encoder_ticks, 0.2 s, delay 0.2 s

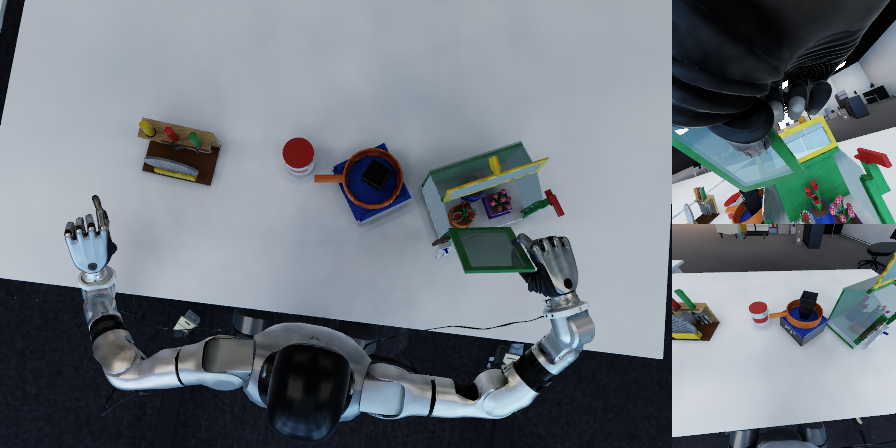R joints -16 -85 -14 33 33 -37 55, 277 -295 265, 31 67 -68, -83 -15 -53, 6, tips -8 -88 129, -10 -106 128, 0 -81 80, 14 -82 76, 29 -85 72. L joints 33 70 -2 28 21 -9 78, 217 448 138, 93 27 -26, 28 -5 96, 53, tips -11 59 137, -13 125 133, -1 80 80, 14 84 74, 31 84 74. Camera 85 -33 1461, 14 3 -99, 20 -98 0
1864,1080,1883,2419,2426,1624,2673,6,-8,-88,129,-10,-106,128,0,-81,80,14,-82,76,29,-85,72,2418,2847,2025,2369,2287,1942,2935,53,-11,59,137,-13,125,133,-1,80,80,14,84,74,31,84,74

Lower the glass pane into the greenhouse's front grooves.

1513,1081,2101,2453,2014,1466,2599,0,-8,-88,129,-10,-105,127,0,-81,80,14,-82,76,29,-85,72,2418,2847,2025,2369,2287,1942,2935,52,-11,60,137,-13,126,133,-1,80,80,14,84,74,31,84,74
